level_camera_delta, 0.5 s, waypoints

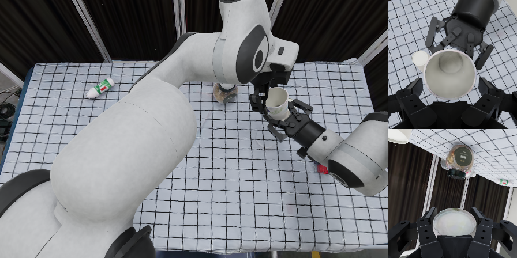R 235 674 321, -63 21 75, -72 19 -67, 53. L 207 618 324, 40 90 -19, -42 0 -91, 85. Camera 858, -1 94 35, 100 1 0

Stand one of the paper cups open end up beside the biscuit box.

R499500500500500500501 L520504494500499500480
